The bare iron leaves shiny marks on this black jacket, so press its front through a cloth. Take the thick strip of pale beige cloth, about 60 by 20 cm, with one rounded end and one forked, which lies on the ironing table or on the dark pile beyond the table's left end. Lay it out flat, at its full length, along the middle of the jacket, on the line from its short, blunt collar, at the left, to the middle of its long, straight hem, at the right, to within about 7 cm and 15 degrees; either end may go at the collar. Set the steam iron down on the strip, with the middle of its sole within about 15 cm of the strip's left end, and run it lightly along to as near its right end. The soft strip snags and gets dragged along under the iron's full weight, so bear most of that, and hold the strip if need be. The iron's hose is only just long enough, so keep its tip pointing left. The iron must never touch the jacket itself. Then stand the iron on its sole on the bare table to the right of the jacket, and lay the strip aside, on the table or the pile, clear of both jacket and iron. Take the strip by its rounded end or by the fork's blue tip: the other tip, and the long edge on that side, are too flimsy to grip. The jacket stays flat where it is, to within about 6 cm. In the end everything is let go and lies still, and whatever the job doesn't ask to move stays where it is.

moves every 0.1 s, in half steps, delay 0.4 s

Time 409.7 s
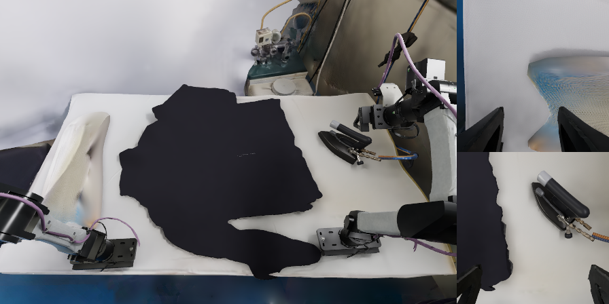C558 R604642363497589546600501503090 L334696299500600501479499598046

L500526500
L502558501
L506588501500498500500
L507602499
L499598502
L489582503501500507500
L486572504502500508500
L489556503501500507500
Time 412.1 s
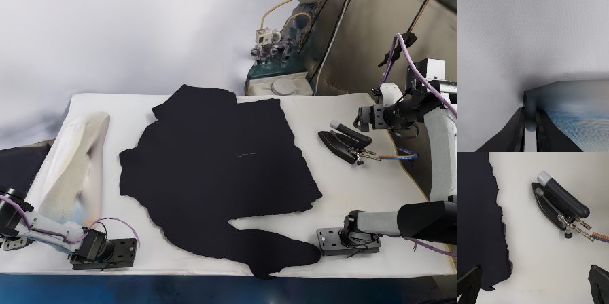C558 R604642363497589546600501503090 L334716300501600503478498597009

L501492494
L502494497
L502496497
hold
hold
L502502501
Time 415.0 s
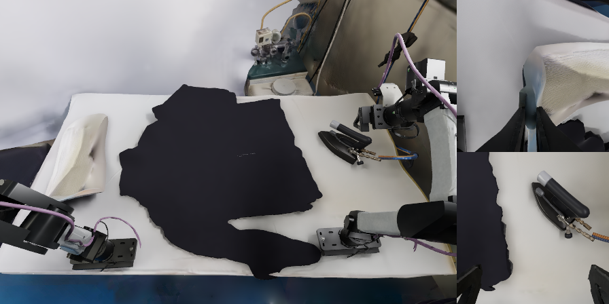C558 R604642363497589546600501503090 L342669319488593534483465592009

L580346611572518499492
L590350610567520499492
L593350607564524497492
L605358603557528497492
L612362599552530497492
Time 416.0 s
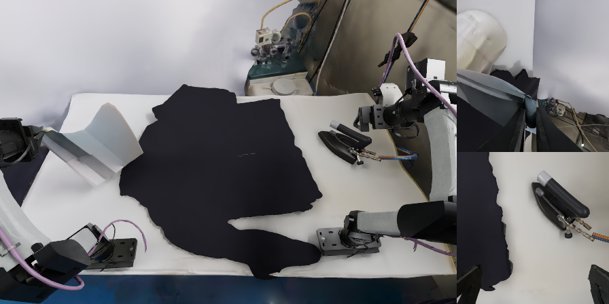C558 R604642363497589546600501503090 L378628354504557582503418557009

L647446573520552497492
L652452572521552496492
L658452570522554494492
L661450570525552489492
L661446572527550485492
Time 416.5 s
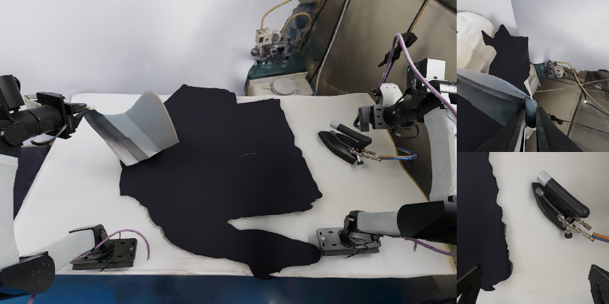C558 R604642363497589546600501503090 L407624366530555578519417552009

L664446571530550483492
L668444569532550479492
L671442566533550475492
L675438564532552472492
L679436561533554470492
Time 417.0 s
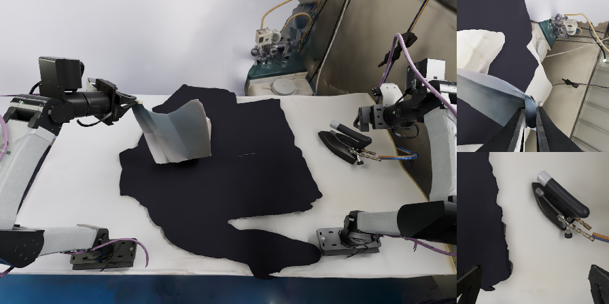C558 R604642363497589546600501503090 L439629378554557562535418545009

L681438558531556469492
L682444552531554469492
L680448546529554468492
L678458538528548470492
L678466531528544470492
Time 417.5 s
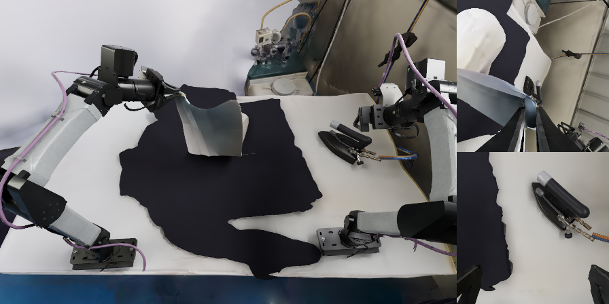C558 R604642363497589546600501503090 L469633390572551547539414533009

L674476525528536470492
L675484520527530469492
L659492518523524472492
L646498518520520472492
L602512514516516479492
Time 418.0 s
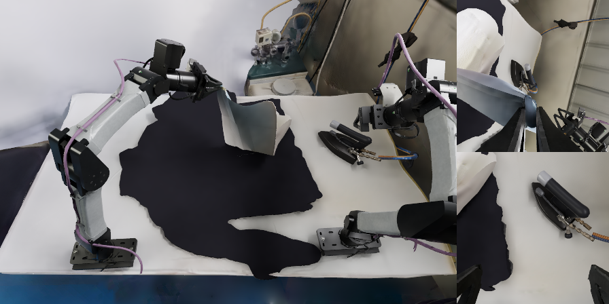C558 R604642363497589546600501503090 L500639399584543534538410521009

L567536508510514490492
L513564501504514505492
L479592493500514516492
L439622482495516529492
L407618473494516536492
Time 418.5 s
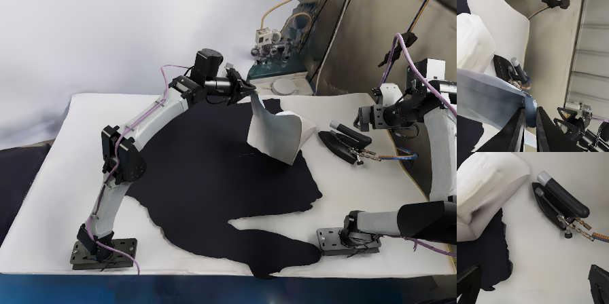C558 R604642363497589546600501503090 L520645401589536529533407513009

L387574464496518532492
L379534462502520529492
L370508470505516528492
L362506475506516531492
L358522475502514533492
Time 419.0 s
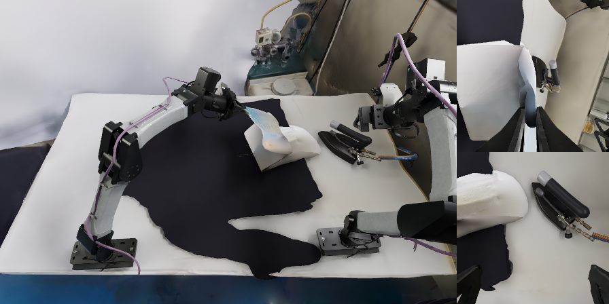C558 R604642363497589546600501503090 L507673398578558522554419523009

L354544473499512538492
L351556471497512542492
L351556471497512542492
L353552472497512542492
L354550473497512542492
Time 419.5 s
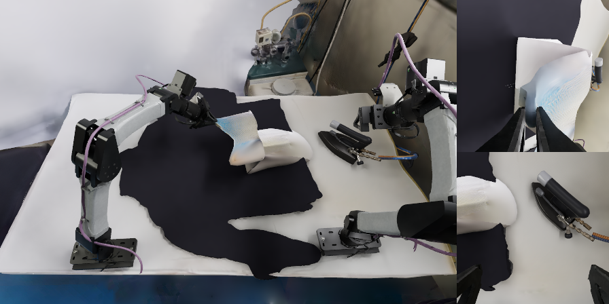C558 R604642363497589546600501503090 L475682392561578515574437525009

L356552474496512544492
L358556475495512545492
L358558475494512547492
L361560474492512546492
L371558476492512543492
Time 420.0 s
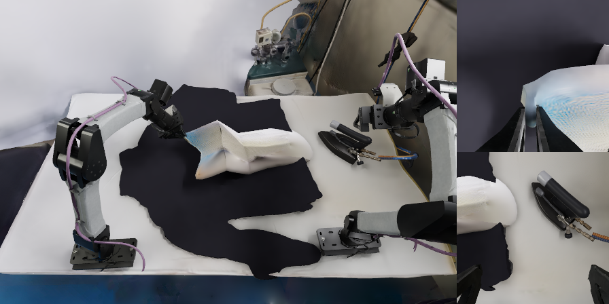C558 R604642363497589546600501503090 L444695386535593508589464529009

L380558481494510540492
L406552488496508532492
L429548492497508526492
L458536502498508515492
L477530503500508509492
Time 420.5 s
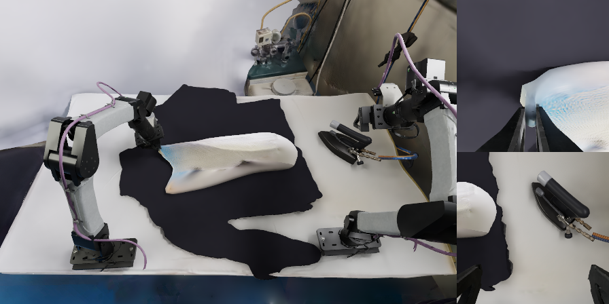C558 R604642363497589546600501503090 L422706381512599501595488528009

L486526504497506505492
L488524500496506503492
L490522501496506503492
L491520500496506503492
L489520499495504502492
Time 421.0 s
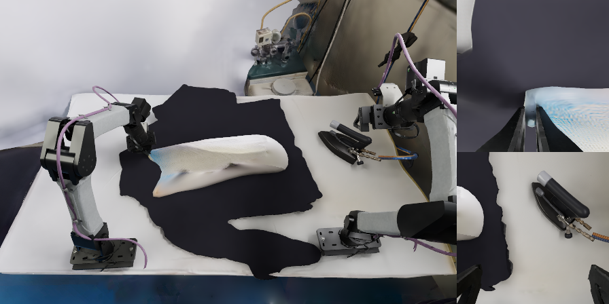C558 R604642363497589546600501503090 L414710380502600502596498527009

L490520497495504502492
L492518498495504502492
L495512497
L498504499
hold
hold
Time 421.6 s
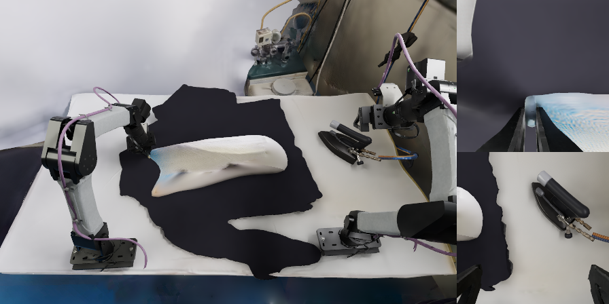C558 R604642363497589546600501503090 L413712380501600501597499526009

hold
hold
hold
hold
hold
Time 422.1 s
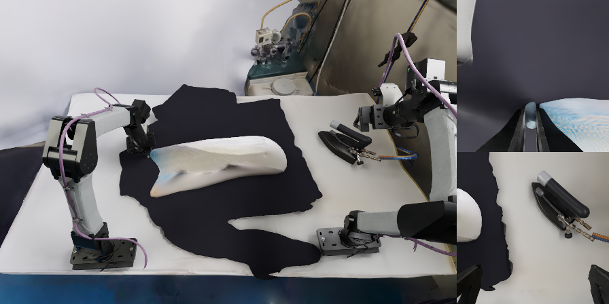C558 R604642363497589546600501504090 L412713380500600500597500525009

hold
R504506505502496501500
R509510508503492502500
R521526519510480506500
R532538529517468507500
R538548542522454510491
R539548554531444510491
R540550564537436512491
R538554567539432513495
R536550566542430512493
R534548565543428513495
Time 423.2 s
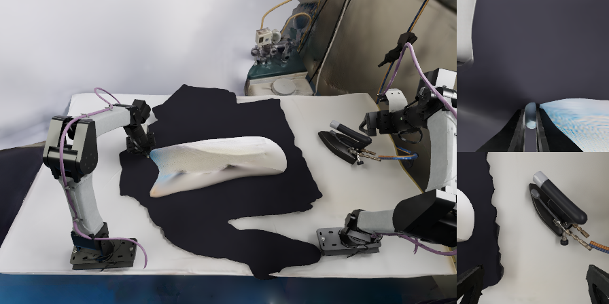C558 R613651366487586550599506515082 L412713380500600500597500525009

R534548558543430513493
R535544556543432513495
R531536552544438511494
R522536542540446511500
R505536524530458512500
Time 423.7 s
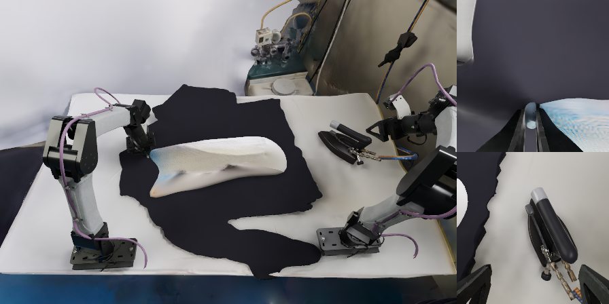C558 R627668378458574553585511552070 L412713380500600500597500525009

R496536511523470513500
R489524503515482511500
R488512500510490510500
R489504499508494511500
R488502498505498512500
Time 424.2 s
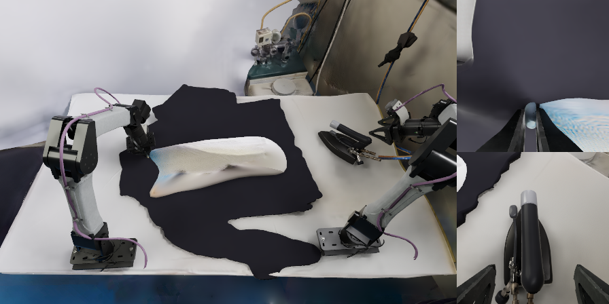C558 R634679386443564551568502573066 L412713380500600500597500525009

R489504496502498513500
R488504493499500513500
R488504493499500513500
R488504493498500515500
R488504493498500512500
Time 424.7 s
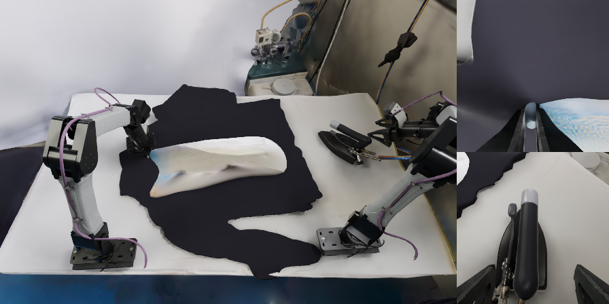C558 R634680387442563552565497576066 L412713380500600499597500525009

R490504494497500510500
R491502495497500505500
R495500497
hold
hold
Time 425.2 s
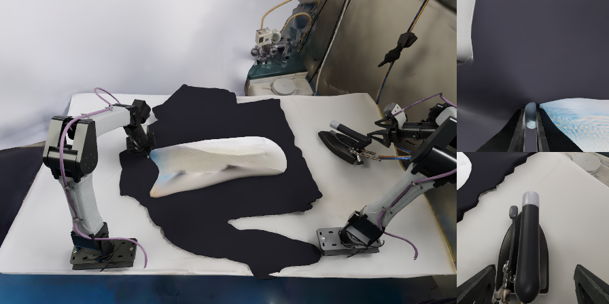C558 R633680386439560552565500576066 L412713380500600499597500525009

hold
hold
R495506504
R490514506
R478532515
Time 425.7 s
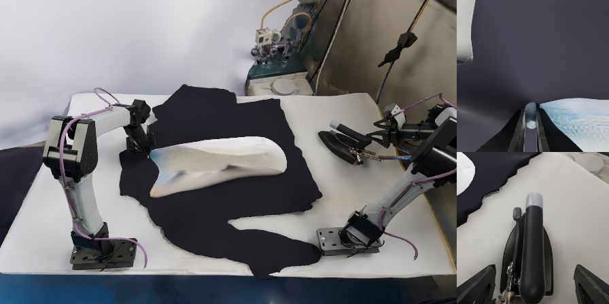C558 R632681386438559552565501576066 L412713380500600499597500525009

R469544526501504498500
R464552535
R469550542506504494500
R485542542509504491500
R496538539509504491500
R503532531508504493500
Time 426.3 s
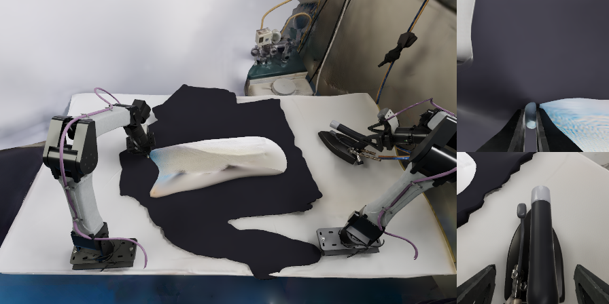C558 R626690386436559550565507575066 L412713380500600499597500525009

R503526527506502494500
R503516520506502494500
R502506517506500494500
R499502513503500495460
R499500513503500495460
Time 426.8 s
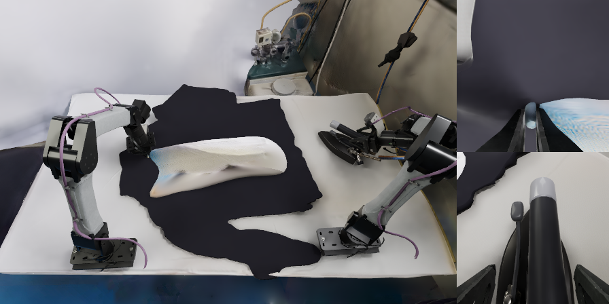C558 R624697390438559552567505574066 L412713380500600499597500525009

R500500512502500497460
R494500506499500497469
R494500506501498498470
R494500506501498498470
R496500507
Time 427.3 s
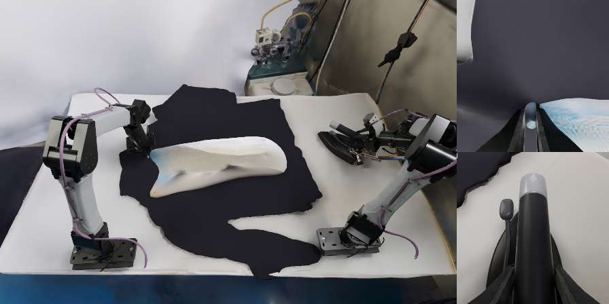C558 R624698391440559554568502574031 L412713380500600499597500525009

R496500507
R497500505
R495500504
R495500504
R495500504
R495500504
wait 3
R498486508507498499490
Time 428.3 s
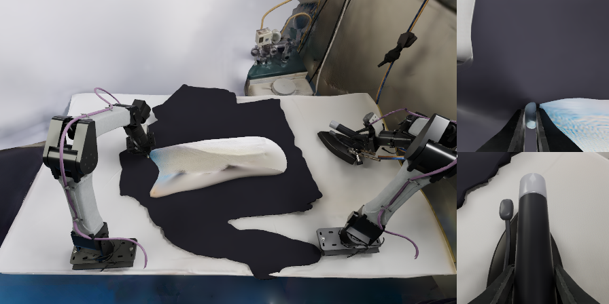C558 R624698391440559553568502574031 L412713380500600499597500525009

R497470514512498502490
R494444522522496506490
R491416532535494508490
R492380530536494509490
R493342528540494511490
R498318520538496510490
R503296511538496510490
R508296507538498510490
R509300505540500511490
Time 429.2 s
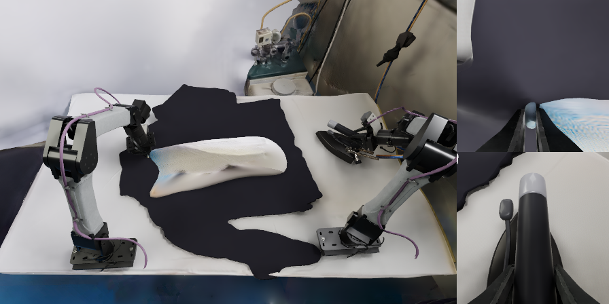C558 R622697392439560552566503575031 L412713380500600499597500525009

R505312507544502511490
R503328511545502514490
R504338514545502514490
R506342517546504512490
R509342521546504512490
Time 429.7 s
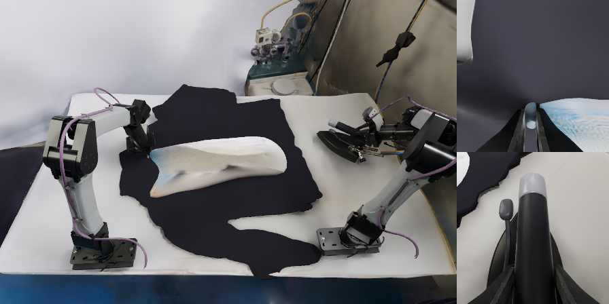C558 R622690390438564546564507577031 L412713380500600499597500525009

R509342521549504511490
R505346524549504511490
R494360522546500512490
R480384523541496516490
R470412520534494521490
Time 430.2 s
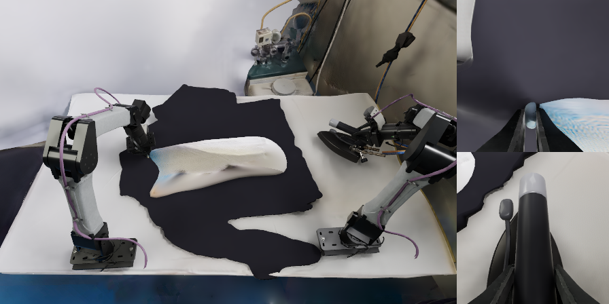C558 R624687389440564548565506575031 L412713380500600499597500525009

R465438517527492525490
R469456515523492524490
R476464514520494521490
R482468515520496518490
R485470514517496514490
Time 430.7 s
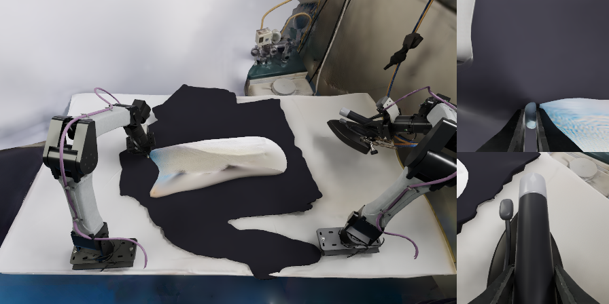C558 R626675390442560555567497574031 L412713380500600499597500525009

R486474513515496513490
R485476510514496512490
R484476507513496514490
R484476507513496514490
R483476506512496516490
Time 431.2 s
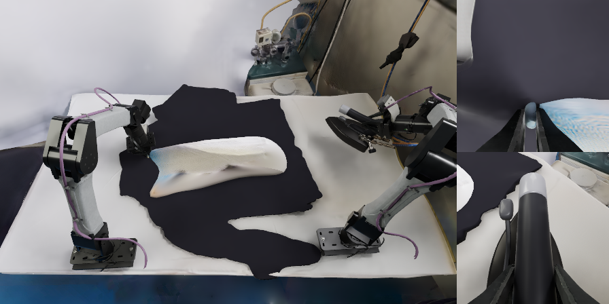C558 R625674391440557556566496575031 L412713380500600499597500525009

R483476506512496516490
R484476505512496516490
R484476505512496516490
R483476506512496516490
R483476506512496516490
R484476505512496516490
R475478504510494515490
R466480504509494517490
R445480504507490516490
R427482503505486516490
R401478501503482515490
R383478501500478516490
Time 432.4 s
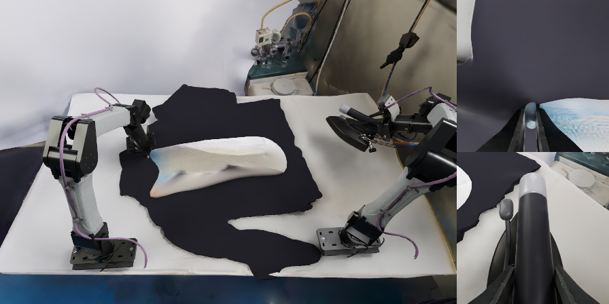C558 R625674392440557556566495575031 L412713380500600499597500525009

R365478500498476515490
R355482501495474513490
R348486502496474511490
R348488502494476510490
R350492501494478506490
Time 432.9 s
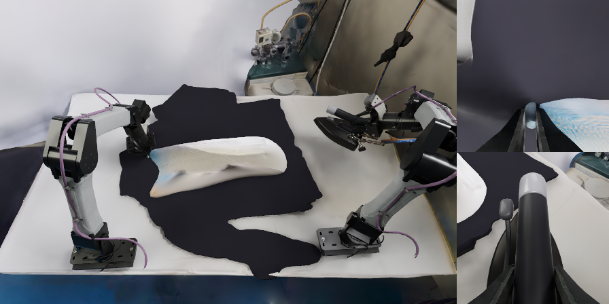C558 R609673392433557548556496583031 L412713380500600499597500525009

R356492504495480504490
R358492507499482502490
R361490511502484501490
R360488513504486500490
R357486514509488500490
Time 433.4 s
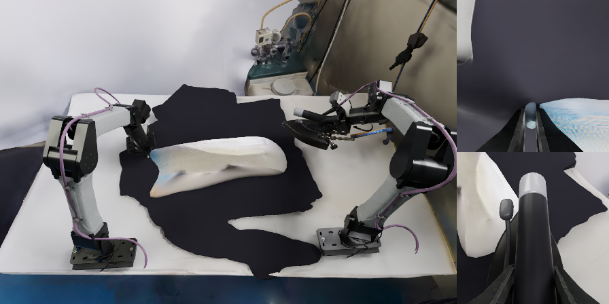C558 R574672392423556529535501594031 L412713380500600499597500525009

R354482519511490501490
R351478524514490503490
R351476533516492504490
R349474544519492506490
R345474555524496507490
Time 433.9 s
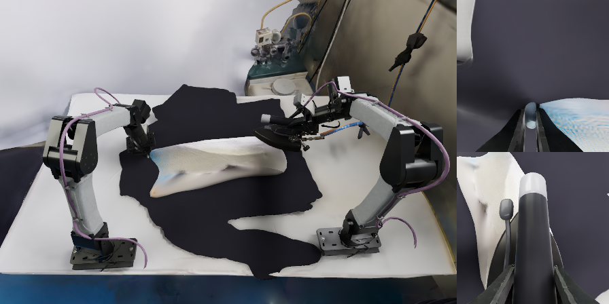C558 R547672388420558515521504598031 L412713380500600499597500525009

R345474560527498508490
R345474555527502508490
R345474551526504510490
R343474547526504510490
R339472545525506512490
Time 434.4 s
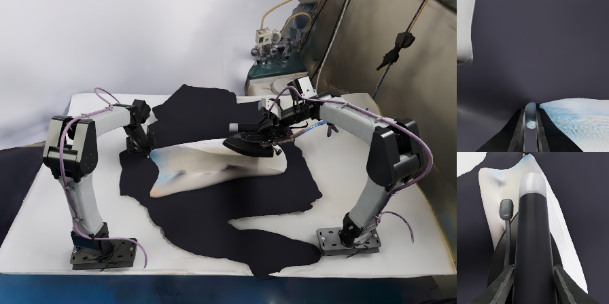C558 R516672381419559501507507600031 L412713380500600499597500525009

R339470545527506513490
R340470543526506515490
R352470543526508515490
R363470540523508515490
R385472541522510514490
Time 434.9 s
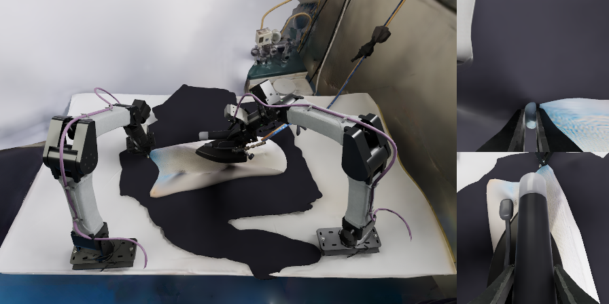C558 R490675376421562493498509600031 L412713380500600499597500525009

R400474543520512513490
R422474545520512513490
R435474546520512513490
R449468549523514515490
R454460552525514516490
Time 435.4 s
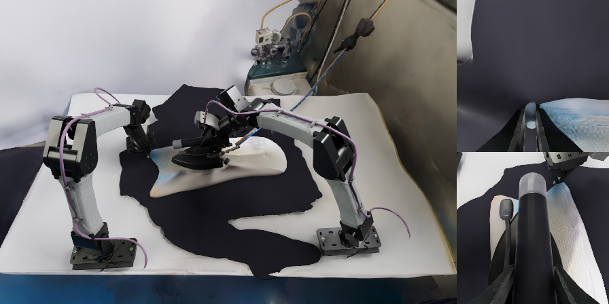C558 R472678373423562488493511599031 L412713380500600499597500525009

R456454553526514519490
R454452554528512520490
R452452553528512523490
R452452553528512523490
R455454551528510523490
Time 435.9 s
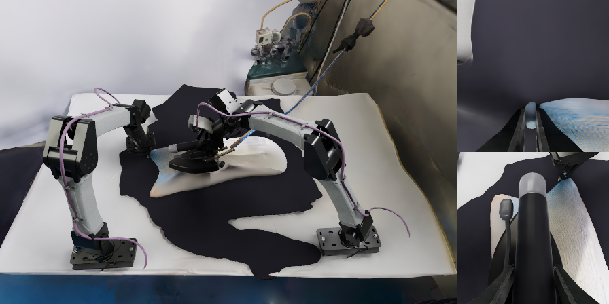C558 R470681372425565486494514599031 L412713380500600499597500525009

R459456548527508522490
R463458541525506521490
R470460533521504519490
R474464526520502518490
R477466521515500518490
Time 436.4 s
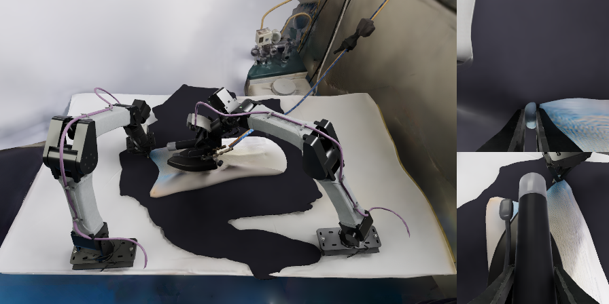C558 R468680374425565491497511599031 L412713380500600499597500525009

R479470518514498515490
R481474514513498514490
R485478510510498510490
R489482508509498509490
R490486506507498508490
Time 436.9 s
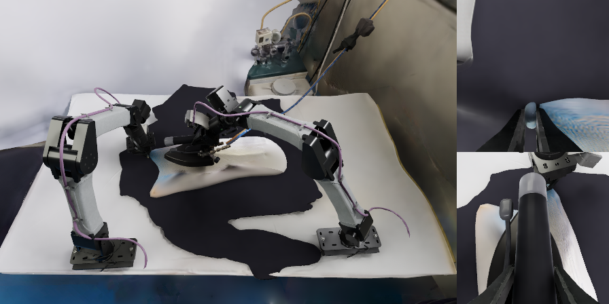C558 R466678377422562496499506600031 L412713380500600499597500525009

R492486507507498508490
R492486507507498508490
R492486507506498506490
R493486505506500506490
R493488505505500507490
R493488505505500507490
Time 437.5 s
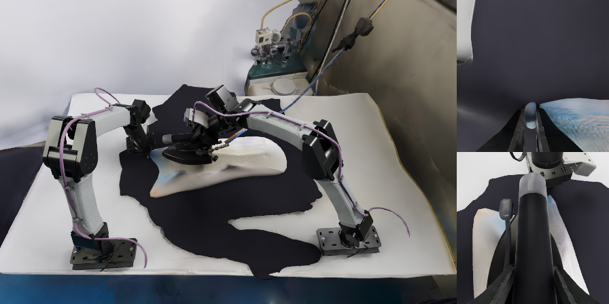C558 R465677378421561497499504600031 L412713380500600499597500525009

R493488505505500507490
R493488505503500506490
R493488505504500505490
R493490505504500505490
R493488505504500505490
R493488505504500505490
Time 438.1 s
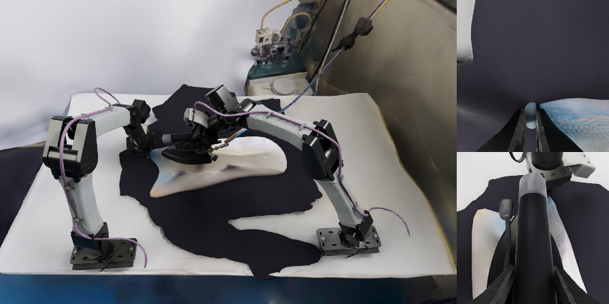C558 R465677378421561497499503600031 L412713380500600499597500525009

R493488505504500505490
R493490505504500505490
R494488506504500505490
R494490506504500505490
R487496507504502505490
R481502505503504504490
R460510503503510502490
R440518501503516502490
R427534503504522500490
R424544505504524500490
R439550511504522500490
R455552523503522502490
R477544533506520501490
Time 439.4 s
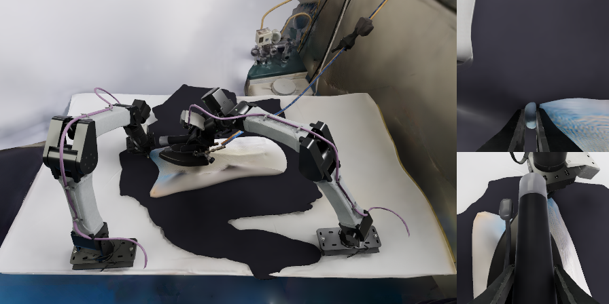C558 R459679375422562499501504600031 L412713380500600499597500525009

R490536542506520501490
R500542541506520497490
R508556534502518492490
R520564534500514488490
R533572535499512486490
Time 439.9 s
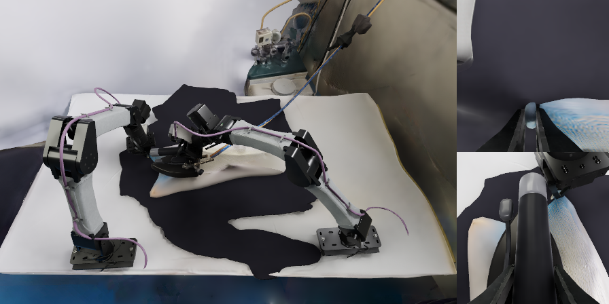C558 R451688371423564500505506600031 L412713380500600499597500525009

R553574541497506485490
R570578544497502485490
R591576551495498484490
R610576557494496478490
R628576558492500473490
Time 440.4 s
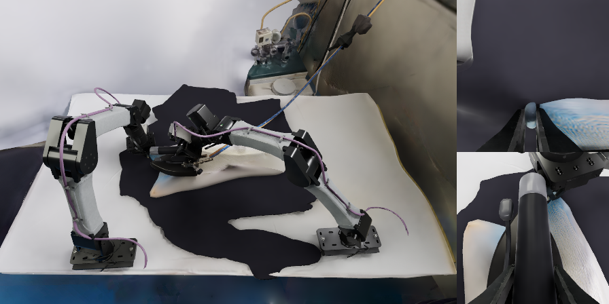C558 R451689372422562500504505600031 L412713380500600500597500525009

R640578558492500470490
R650582548491504467490
R652582535488504468490
R649582520486502467490
R646582509485500469490
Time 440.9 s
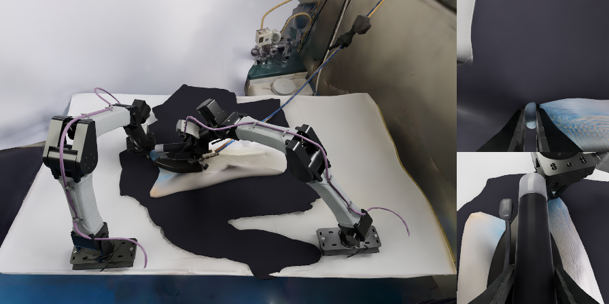C558 R459689378419558493496506600031 L412713380500600500597500525009

R645582503484500468490
R650584499481502469490
R652584496479502468490
R652582491478502469490
R652582487476500468490
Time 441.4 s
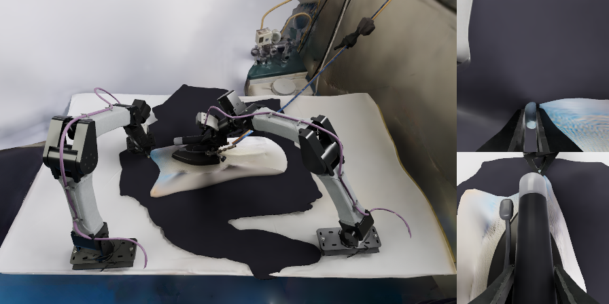C558 R477689385419559492494505600031 L412713380501600500597499525009

R650582481474500469490
R648580473473500471490
R648580466471502470490
R648580457471504470490
R646578449468504471490
